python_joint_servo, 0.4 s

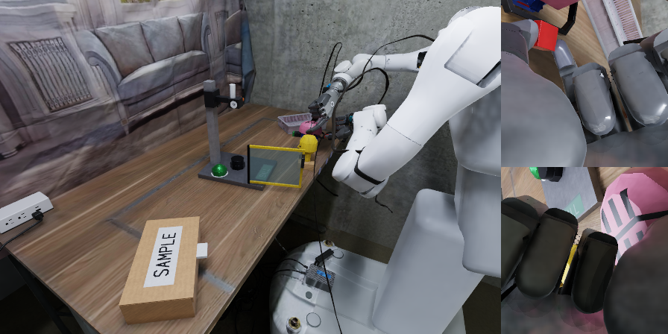R joints -74 -72 9 -116 -123 33 -56, 421 -225 128, 72 22 -66, 23 -97 -8, 75, tips -53 -119 236, -53 -213 236, -13 -140 136, 7 -140 130, 21 -146 122. L joints 32 14 81 -117 132 -33 -36, 333 -242 94, 93 4 -36, 5 -100 3, 16, tips -56 157 217, -57 182 217, -25 149 130, -6 151 126, 10 156 118. Camera 98 807 546, 44 -74 -51, -86 -51 0
right.servo_j([-1.299, -1.265, 0.153, -2.024, -2.147, 0.580, -0.971])
right.gripper.move(0.075)
right.move_thumb(-0.053, -0.119, 0.236)
right.move_index(-0.053, -0.213, 0.236)
right.move_middle(-0.013, -0.140, 0.136)
right.move_ring(0.007, -0.140, 0.130)
right.move_little(0.021, -0.146, 0.122)
left.servo_j([0.562, 0.239, 1.414, -2.050, 2.304, -0.577, -0.624])
left.gripper.move(0.016)
left.move_thumb(-0.056, 0.157, 0.217)
left.move_index(-0.057, 0.182, 0.217)
left.move_middle(-0.025, 0.149, 0.130)
left.move_ring(-0.006, 0.151, 0.126)
left.move_little(0.010, 0.156, 0.118)

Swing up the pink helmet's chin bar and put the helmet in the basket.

right.servo_j([-1.299, -1.265, 0.153, -2.024, -2.148, 0.582, -0.971])
right.gripper.move(0.032)
left.servo_j([0.562, 0.241, 1.412, -2.057, 2.307, -0.572, -0.623])
left.gripper.move(0.000)
